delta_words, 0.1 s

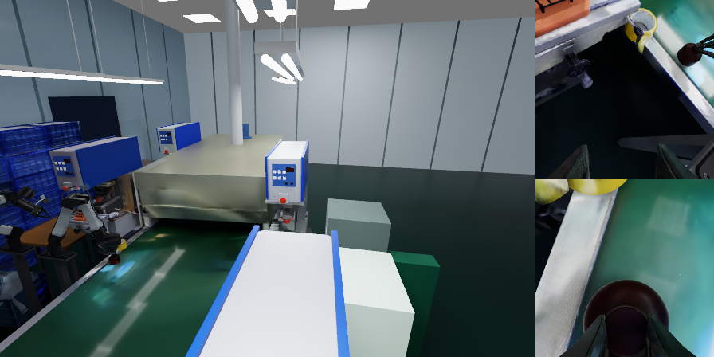R -1059 1038 1576, -9 81 58, 99 2 13, 27. L -1478 785 1622, 63 72 31, 65 -26 -71, 42. Camera 1119, 0 31 95, 100 0 0

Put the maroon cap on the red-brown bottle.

R right 1 down 5 away 1 ccw 1 tipright 1 close 27 L right 0 tipaway 0
